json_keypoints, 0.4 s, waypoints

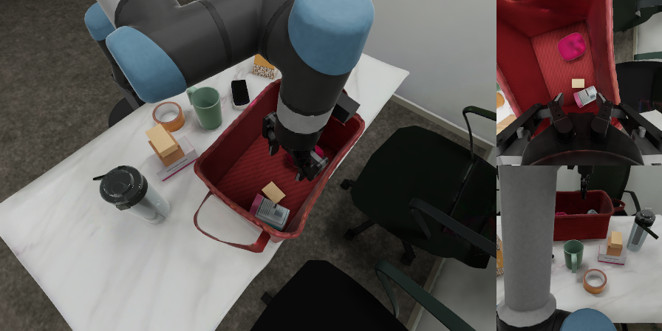R 683 -10 191, 0 0 -100, 99 -14 0, 68. Camera 770 -222 603, -31 33 -89, 74 67 -1
{"arm": {"points": [683.0, -10.2, 310.6, 639.6, -4.2, 190.4, 727.0, -16.6, 190.7]}}

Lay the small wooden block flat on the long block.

{"arm": {"points": [680.7, -9.8, 166.7, 637.2, -3.9, 46.6, 724.5, -16.2, 46.8]}}
